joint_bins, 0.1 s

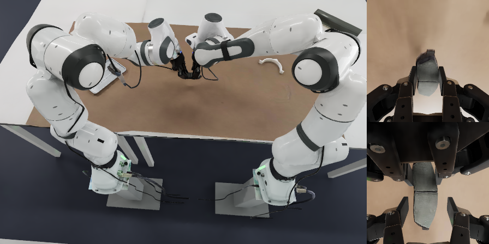R joints 6 17 35 -117 -3 139 -49, 454 18 90, 0 18 -98, 100 4 0, 56. L joints -23 4 -16 -133 -29 149 -106, 448 56 86, 4 -37 -93, 100 9 0, 34. Camera -285 29 969, 45 2 -89, 6 -100 1

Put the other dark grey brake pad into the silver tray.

124 122 127 123 134 129 126 164 131 123 130 122 123 128 135 0
